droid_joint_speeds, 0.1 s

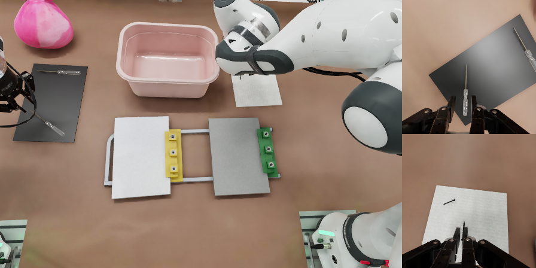R joints 45 36 -18 -100 -15 123 121, 570 -296 72, 3 -44 -90, -99 -15 4, 5. L joints -32 -6 16 -154 1 149 -70, 399 419 118, 0 0 -100, 80 -60 1, 27. Camera 10 -9 859, 37 -11 -92, -4 -99 10

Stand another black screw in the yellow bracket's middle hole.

[0.18, -0.60, 0.18, -0.74, -0.67, 0.29, -1.07, 1.00, 0.00, 0.00, 0.00, 0.00, 0.00, 0.00, 0.00, 0.68]
